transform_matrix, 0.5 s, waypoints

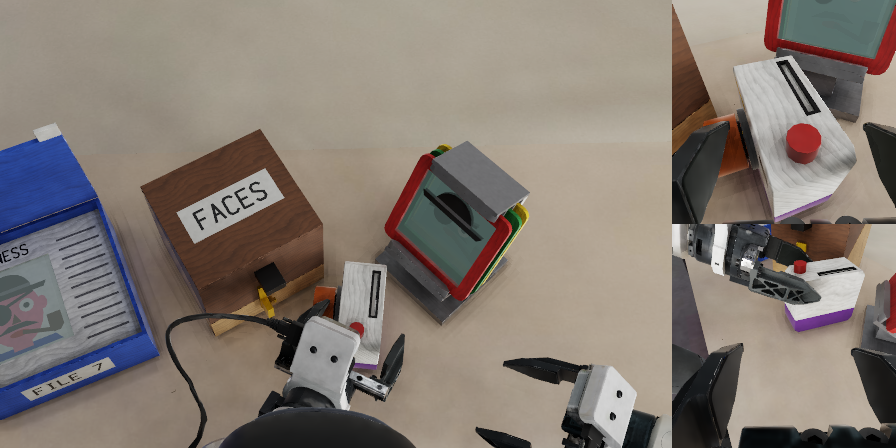R 211 -148 103, 31 90 -31, 94 -33 0, 66. L 286 -12 71, 87 -36 -34, -38 -93 1, 79. Camera -3 -3 859, 45 3 -89, 7 -100 1
right matrix: 0.103 0.944 0.314 0.211 0.293 -0.330 0.897 -0.148 0.950 0.000 -0.311 0.103; gripper: 0.066
left matrix: 0.322 -0.376 0.869 0.286 -0.119 -0.927 -0.356 -0.012 0.939 0.011 -0.344 0.071; gripper: 0.079

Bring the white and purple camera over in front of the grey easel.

right matrix: 0.104 0.943 0.315 0.211 0.296 -0.332 0.896 -0.148 0.950 0.000 -0.314 0.103
left matrix: 0.317 -0.371 0.873 0.287 -0.119 -0.929 -0.352 -0.011 0.941 0.007 -0.338 0.071; gripper: 0.013
